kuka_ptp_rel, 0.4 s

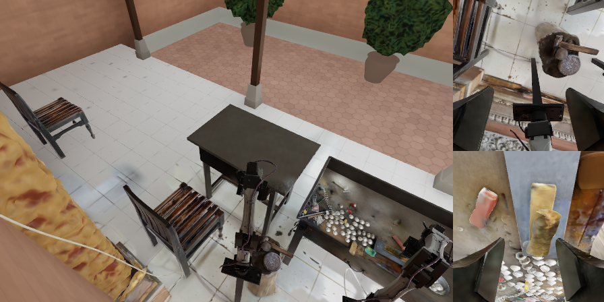R joints -32 109 85 -59 4 79, 333 -494 77, 8 -13 -99, -92 37 -12, 63. L joints 10 85 109 -88 5 9, 272 348 299, 46 -1 -89, 0 -100 1, 87. Camera -433 259 1379, 66 21 -72, 30 -95 0

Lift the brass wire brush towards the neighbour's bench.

R: PTP_REL {A1 -0.05, A2 0.02, A3 -0.15, A4 0.11, A5 0.04, A6 0.09}
R: GRIP(62.2)
